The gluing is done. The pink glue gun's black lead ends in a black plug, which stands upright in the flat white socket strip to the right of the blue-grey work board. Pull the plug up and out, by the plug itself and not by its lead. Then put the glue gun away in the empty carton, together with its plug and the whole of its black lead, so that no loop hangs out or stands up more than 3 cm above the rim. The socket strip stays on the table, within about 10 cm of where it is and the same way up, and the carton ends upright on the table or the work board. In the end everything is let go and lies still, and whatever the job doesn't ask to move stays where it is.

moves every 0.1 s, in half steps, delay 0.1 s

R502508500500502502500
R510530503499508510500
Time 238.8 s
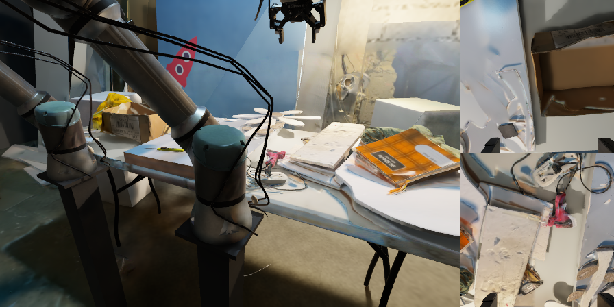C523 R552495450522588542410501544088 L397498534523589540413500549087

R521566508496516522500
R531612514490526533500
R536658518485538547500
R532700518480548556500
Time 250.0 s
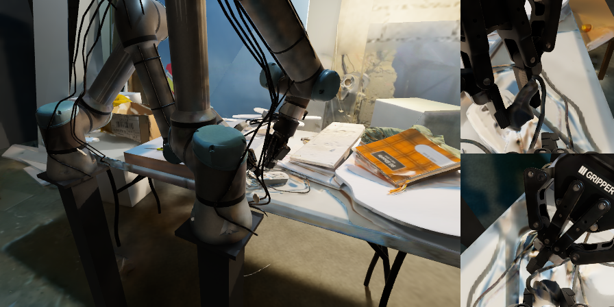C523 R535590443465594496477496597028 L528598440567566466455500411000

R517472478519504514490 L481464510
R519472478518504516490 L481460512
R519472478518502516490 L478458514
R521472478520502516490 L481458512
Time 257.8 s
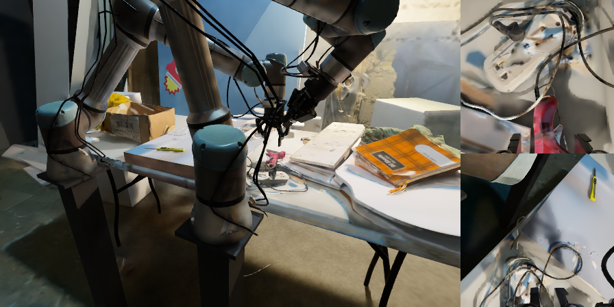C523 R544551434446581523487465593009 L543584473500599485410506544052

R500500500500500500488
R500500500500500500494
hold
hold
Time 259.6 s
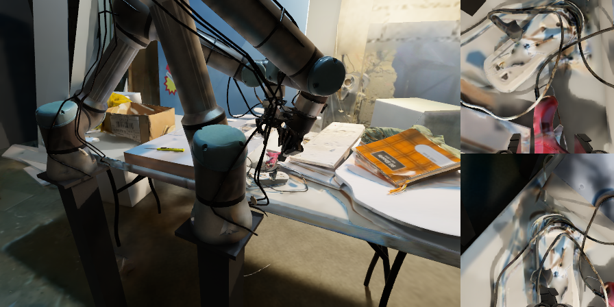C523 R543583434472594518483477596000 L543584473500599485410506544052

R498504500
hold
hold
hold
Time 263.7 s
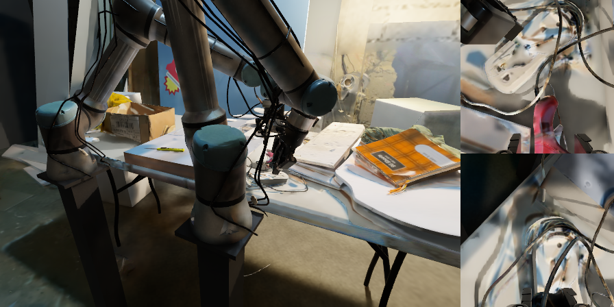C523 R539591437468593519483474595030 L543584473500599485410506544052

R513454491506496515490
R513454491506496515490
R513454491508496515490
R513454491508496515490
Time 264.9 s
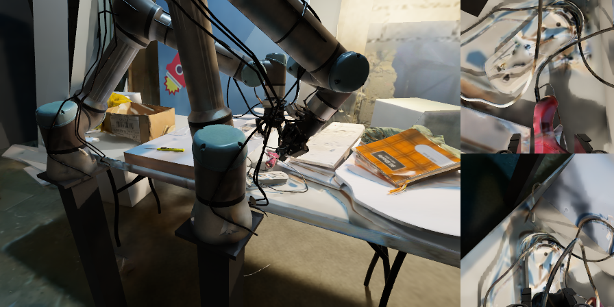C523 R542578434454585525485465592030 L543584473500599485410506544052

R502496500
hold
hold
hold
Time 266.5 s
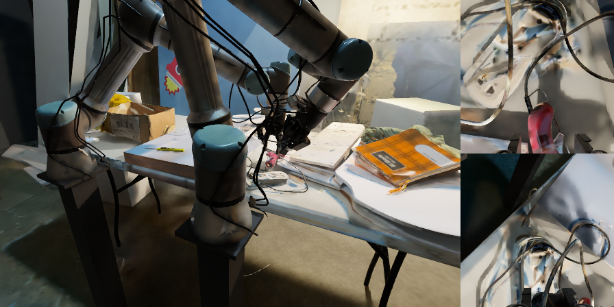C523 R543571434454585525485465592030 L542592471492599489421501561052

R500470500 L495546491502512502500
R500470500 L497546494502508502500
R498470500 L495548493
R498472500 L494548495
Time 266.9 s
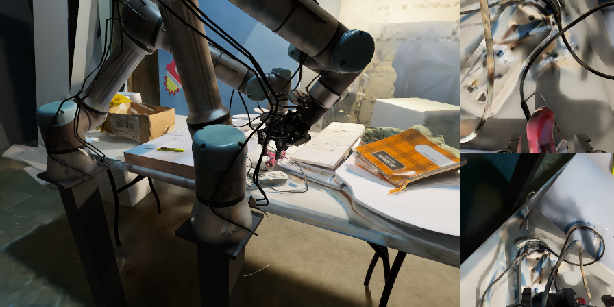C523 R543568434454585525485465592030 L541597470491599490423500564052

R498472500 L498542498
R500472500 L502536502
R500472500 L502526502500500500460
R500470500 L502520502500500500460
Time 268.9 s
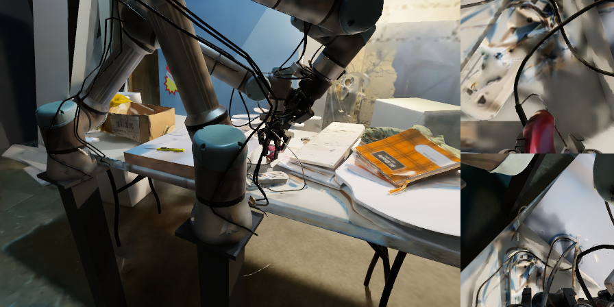C523 R543551434454585525485465592030 L541594470491599490424500565041

R498478500 L500460498
R500486500 L500472498
R500492500 L500482498
L500490498
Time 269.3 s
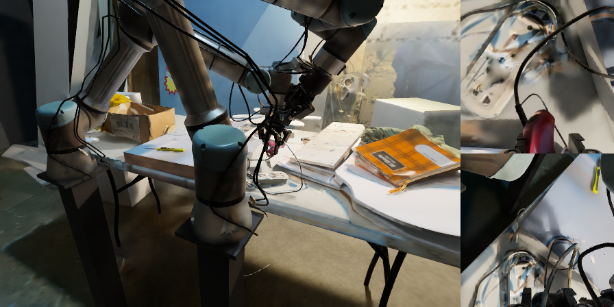C523 R542548434454585525485465592030 L541589470491599490424500565041

L500492498
L502494498
L502496498
hold
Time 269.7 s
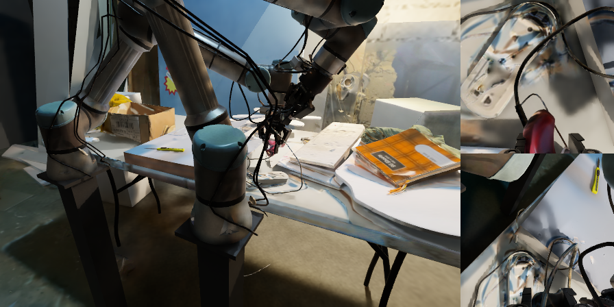C523 R542548434454585525485465592030 L541589470491599490424500565041

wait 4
L497494510
L492474537497500494490
L483442581496502483490
L467402635495504471490
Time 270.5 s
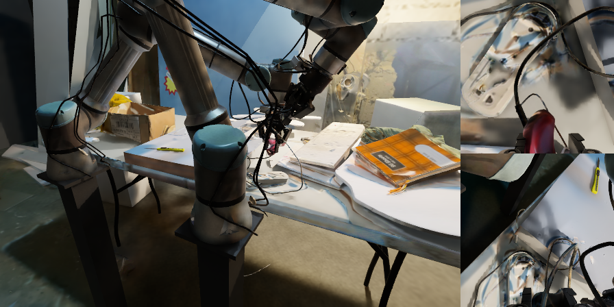C523 R542548434454585525485465592030 L541587472493599489424501565041

L445364687497508459490
L450382659498506466490
L424354695503508458490
L390328723508510449490
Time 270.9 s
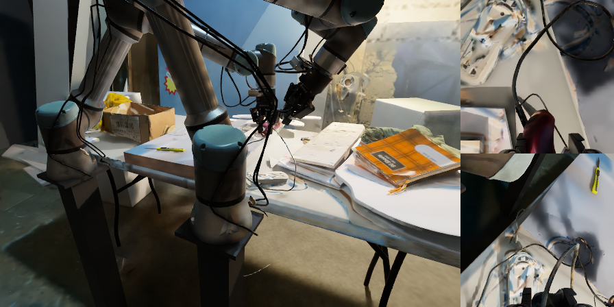C523 R542548434454585525485465592030 L536572491507599488427513567041

L403358684509508457490
L361326716516510447490
L390372659514508461490
L342338689523510452490
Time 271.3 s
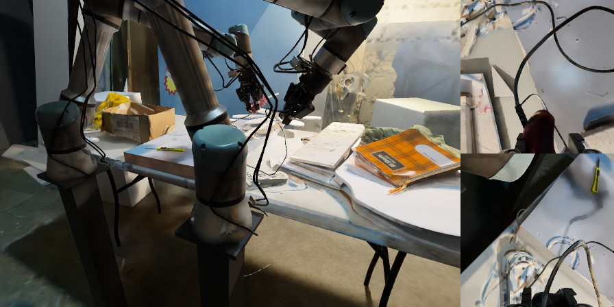C523 R542548434454585525485465592030 L523552516526596491433525570041

L373376643520508464490
L316342670533510455490
L353378628526506467490
L292344650541508458490
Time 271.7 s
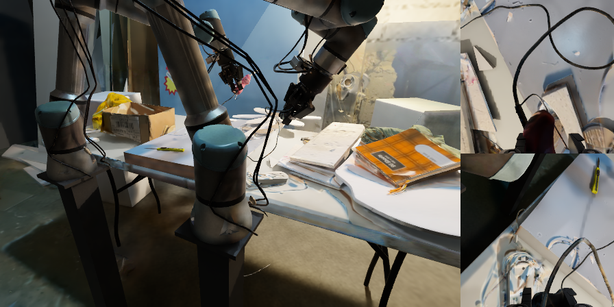C523 R542548434454585525485465592030 L505535535542591499441528575041

L335380610534506470490
L275350624548506463490
L323386589539504472490
L264360592556504468490
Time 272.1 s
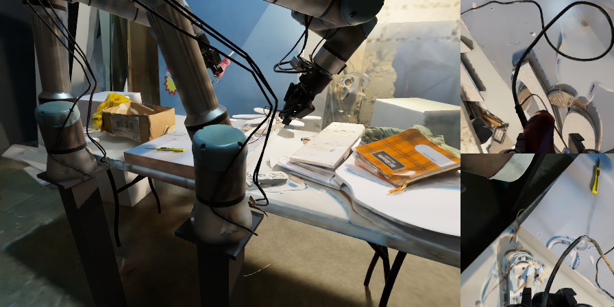C523 R542548434454585525485465592030 L480516551557581514447523582041

L318394564545502477490
L264372560559502476490
L316406540546502483490
L269388530562500483490
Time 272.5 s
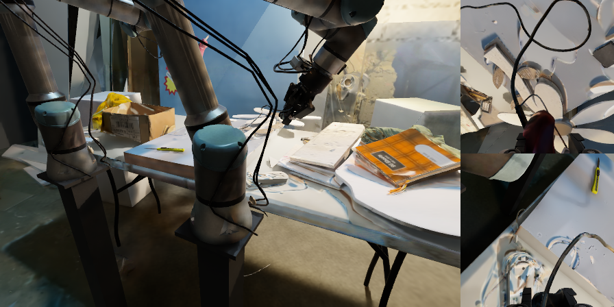C523 R542548434454585525485465592030 L455502559565570530450510586041

L239378513574498486490
L284402504561498491490
L268400486569494494490
L270408466572492500490
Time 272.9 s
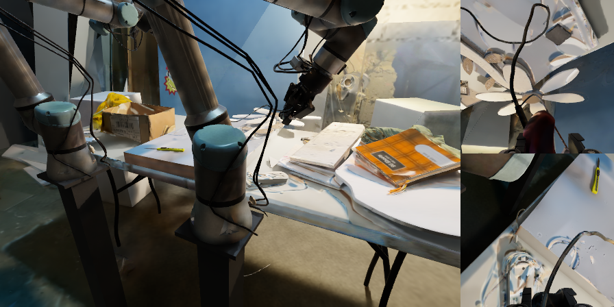C523 R542548434454585525485465592030 L430490560568558546449491586041

L272412450574490504490
L289422442572490508490
L324438440561490509490
L371458451547492507490
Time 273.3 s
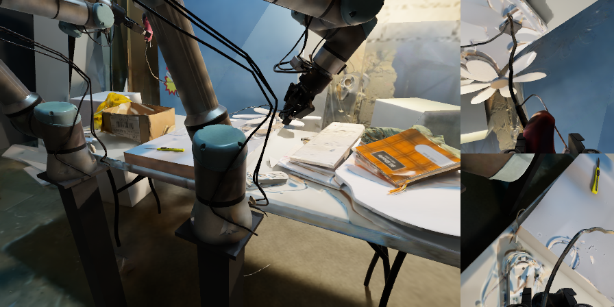C523 R542548434454585525485465592030 L402479554564541565446464576041

L417474467530494505490
L452488480518496504490
L475496489510498503490
L489500495
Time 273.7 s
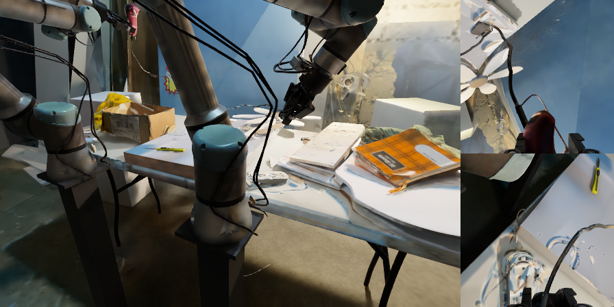C523 R542548434454585525485465592030 L394476550563535570446456571041

L494502497
L496502500
L498502502
hold
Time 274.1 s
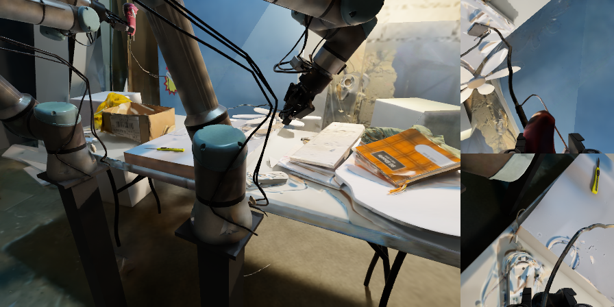C523 R542548434454585525485465592030 L394476550562535570446454571041

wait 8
R503496506
R511486525502496498490
R524472557505492494490
R535452599507488491490
R542434648512482487490
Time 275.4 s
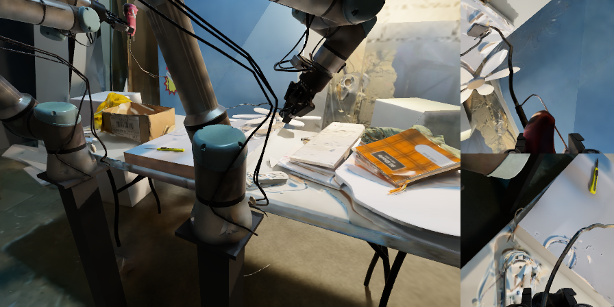C523 R544546438454585525482464592030 L394476550562535570446454571041

R538414699516476484490
R520398752520470482490
R509418710518476486490
R478410747521472488490
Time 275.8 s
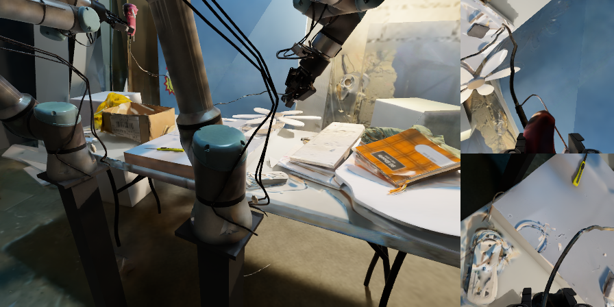C523 R548536462457587526471460587030 L394476550562535570446454571041

R438402783525468491490
R440420733521472494490
R393408774527468495490
R408432705520476498490
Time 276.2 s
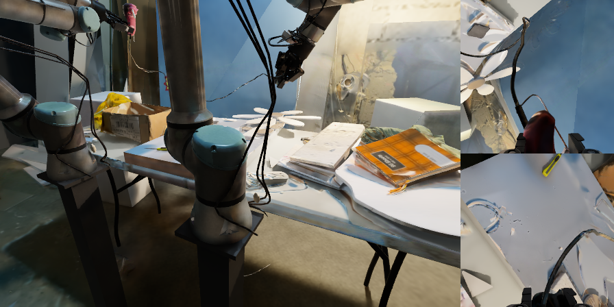C523 R541524495457586529458453578030 L394476550562535570446454571041

R354418745524468501490
R378438686518476500490
R313422727524468505490
R348442672518476504490
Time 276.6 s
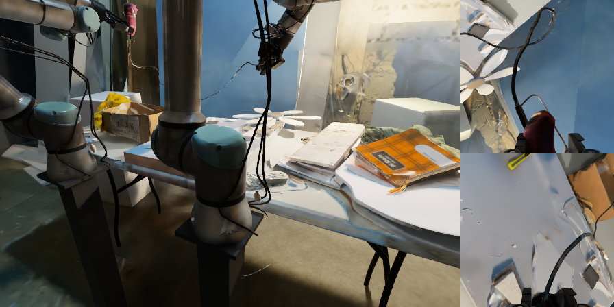C523 R525516521453583531450446568030 L394476550562535570446454571041

R276428704523468507490
R320446653517474506490
R249432675521468510490
R300448628515474508490
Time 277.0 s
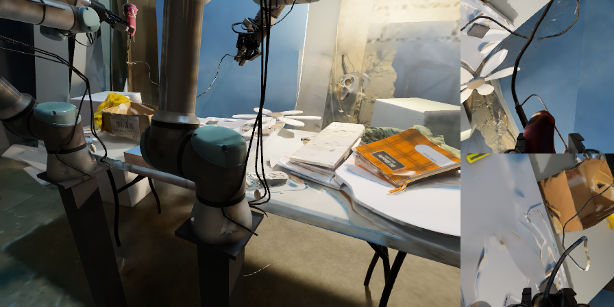C523 R501508542447579532444440557030 L394476550562535570446454571041

R231438639519468512490
R289454601515474510490
R229446602517468514490
R291460573513476512490
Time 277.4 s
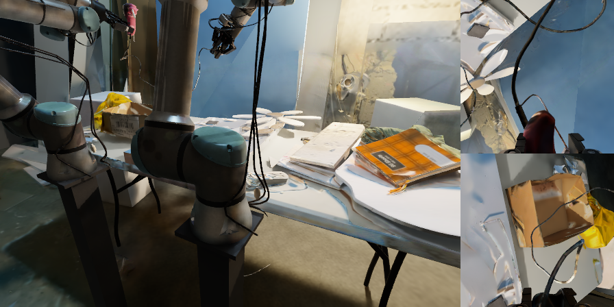C523 R473502556440574530441434545030 L394476550562535570446454571041

R241454567512472515490
R302466546509478511490
R264462540511474513490
R255462527510472515490
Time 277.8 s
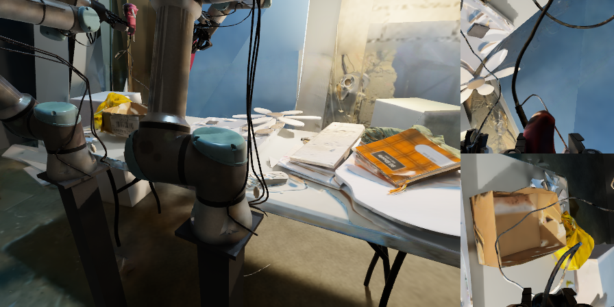C523 R449497562434570527440429537030 L394476550562535570446454571041

R261464517508474515490
R300470510507478513490
R363480503505486509490
R417488501504492504490
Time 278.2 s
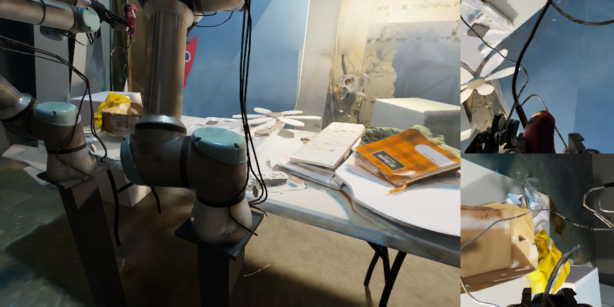C523 R422493564428565522441425528030 L394476550562535570446454571041

R458494501
R480498502
R490500501
R496502502
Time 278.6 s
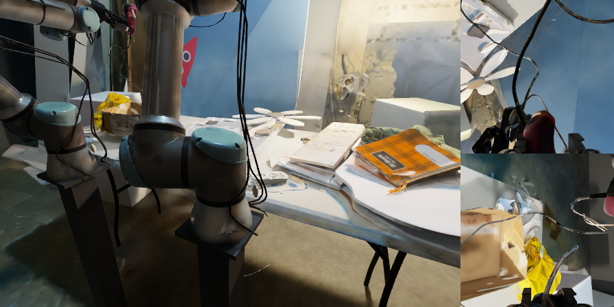C523 R417492564427564522441424527030 L394476550562535570446454571041

hold
hold
hold
hold
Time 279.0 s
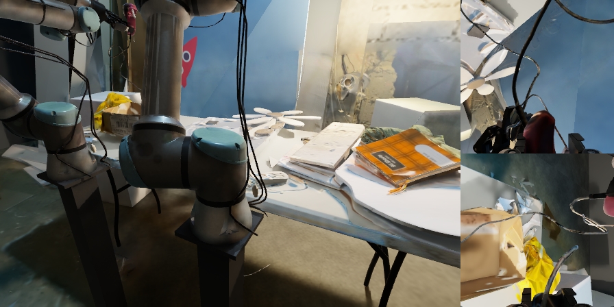C523 R417493565427564522441424527030 L394476550562535570446454571041

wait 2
R495514508496500500490
R475552525488504499490
R444610550476508497490
R403680574464514494490
R365754589455520489490
R385716574463518490490
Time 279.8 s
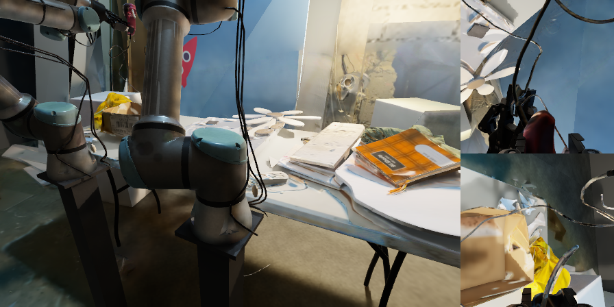C523 R410508571428568518441428537030 L394476550562535570446454571041

R359764569457522487490
R394698546469516490490
R369750540463520488490
R399692525473516491490
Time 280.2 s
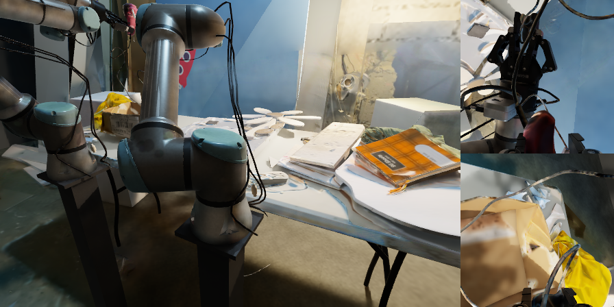C523 R393540579433574511442439554030 L394476550562535570446454571041

R373746518467520486490
R402690509475516489490
R383734499469518486490
R377752486470520484490
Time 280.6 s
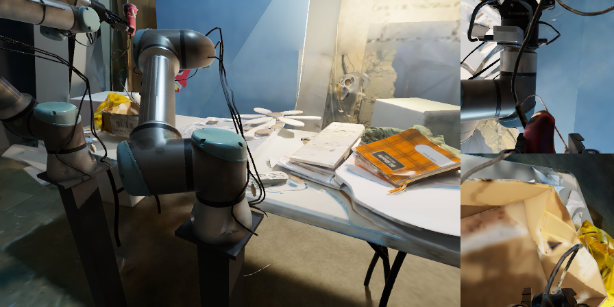C523 R379566581438578506444450566030 L394476550562535570446454571041

R401704485475516487490
R406698479477516487490
R428654480483514490490
R449608484489510493490
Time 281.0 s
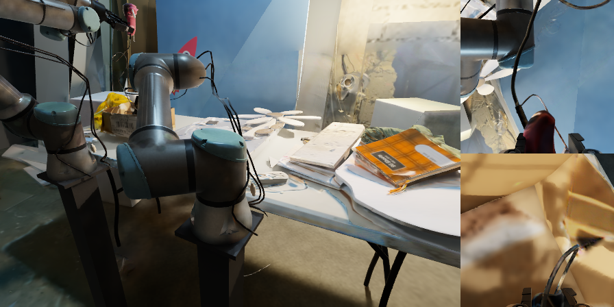C523 R369588579442581502446459573030 L394476550562535570446454571041

R467568488492506495490
R483536494
R490516497
R496506500
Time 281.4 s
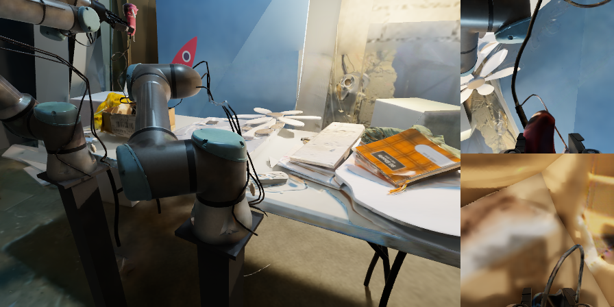C523 R365596578443582501447462576030 L394476550562535570446454571041

hold
hold
hold
hold
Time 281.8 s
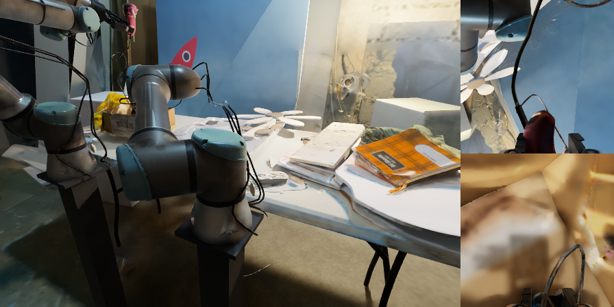C523 R365597578444583501447463576030 L394476550562535570446454571041

hold
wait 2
R500498500502500500522
R500498500502500500522
R500498500502500500522
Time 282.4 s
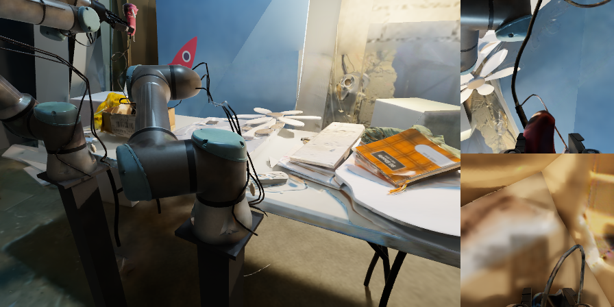C523 R365597578444583502447462576031 L394476550562535570446454571041

R500496500500500500522
R500496500500500500520
hold
hold
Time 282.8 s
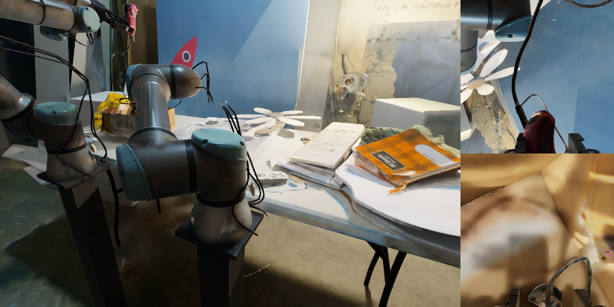C523 R365596578444583502447462576052 L394476550562535570446454571041

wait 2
R506488501
R526458505500502498500
R555410510500506496500
R595352515501510494500
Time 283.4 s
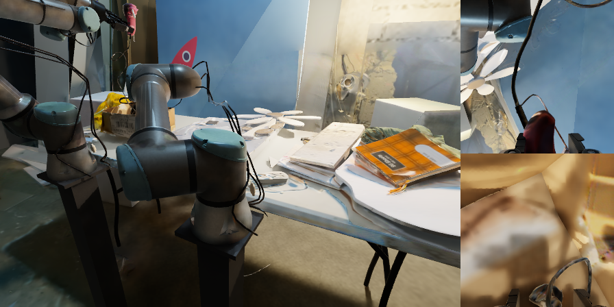C523 R368592578444583502447463576052 L394476550562535570446454571041

R634294511501514492500
R616324507501512494500
R642288494501514492500
R668256473501516490500
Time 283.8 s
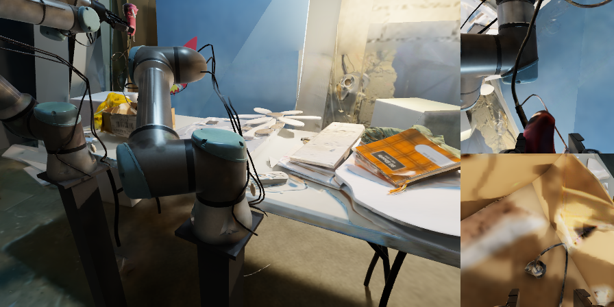C523 R382569579447585505450464579052 L394476550562535570446454571041

R640300471501514492500
R667266446499516490500
R626326454499512492500
R653294427499516490500
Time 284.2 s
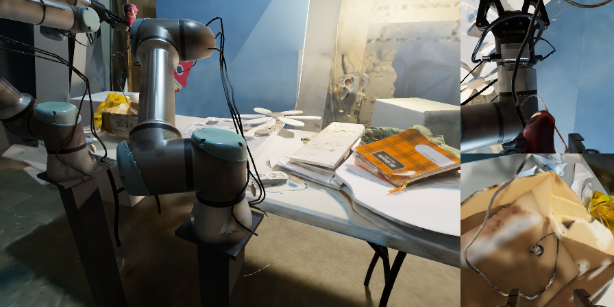C523 R401543574451587508454466582052 L394476550562535570446454571041

R618344439499512492500
R645308406499516490500
R668284370499518488500
R640324387499514490500
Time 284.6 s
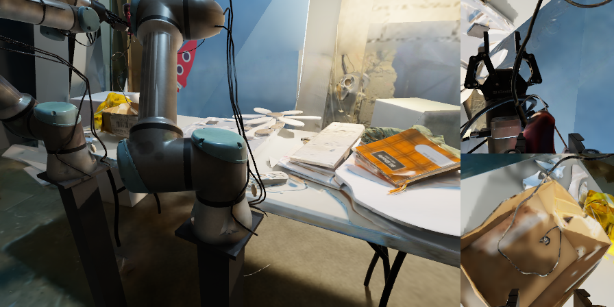C523 R418521564455589511458468585052 L394476550562535570446454571041

R651310356499516490500
R609364390499512492500
R618356362499514492500
R621354340499516490500
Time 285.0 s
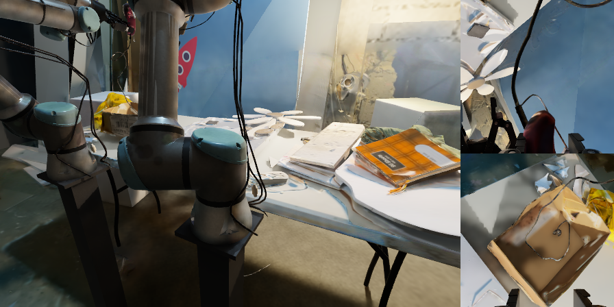C523 R431504551459590513461470587052 L394476550562535570446454571041

R597384368499512492500
R595388354499512492500
R585400357499512492500
R576414364497512494500
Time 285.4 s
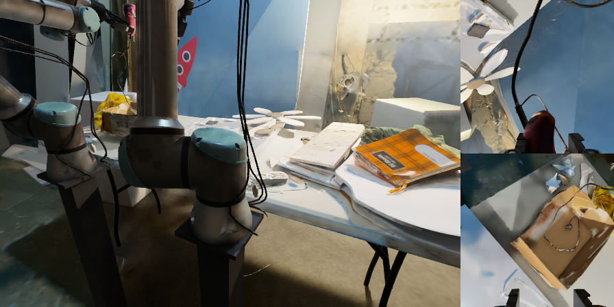C523 R445487532463592515465472589052 L394476550562535570446454571041

R559432388499510494500
R539456424498506496500
R523474454
R513488477
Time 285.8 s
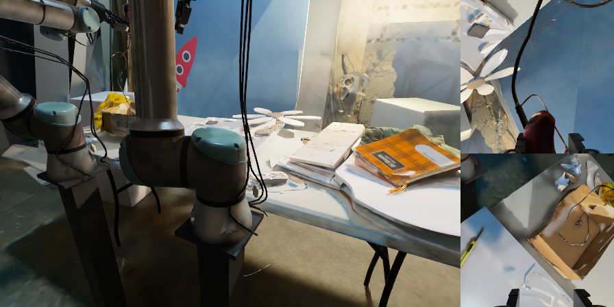C523 R450481521465593515467473590052 L394476550562535570446454571041

R507494489
R503498494
R502498498
hold
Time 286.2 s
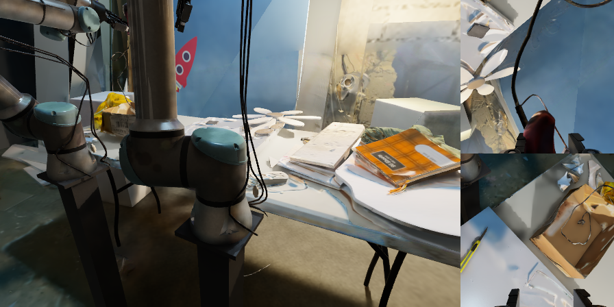C523 R451480520466593515467473591052 L394476550562535570446454571041

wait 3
L502508502498502502490
L507526513493504509490
L513554526486510519490
L520586540478518532490
L524622551469528541490
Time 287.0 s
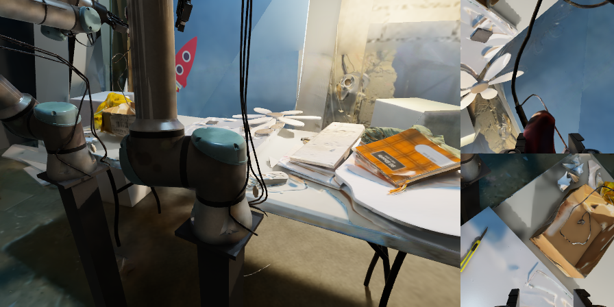C523 R451480520466593515467473591052 L395480552562541567450455574041

L528652555460538548490
L526676553454546551490
L523692545446554548490
L519698532443558544490
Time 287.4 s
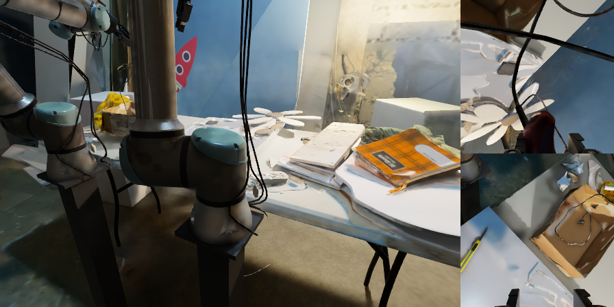C523 R451480520466593515467473591052 L399502560560566545475462589041

L514696520440562535490
L509684505439562527490
L505666494442560518490
L501644488445554510490
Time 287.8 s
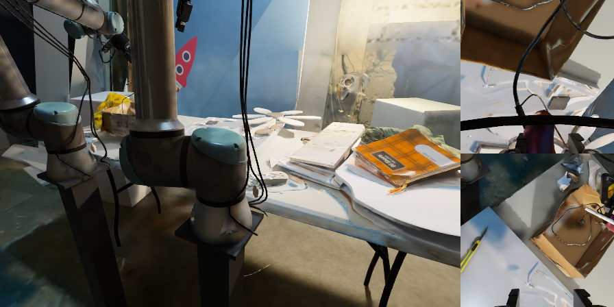C523 R451480520466593515467473591052 L400525561557581511503485599041

L500620484451548503490
L498594484458538499490
L497566488470528497490
L499540492480516498490
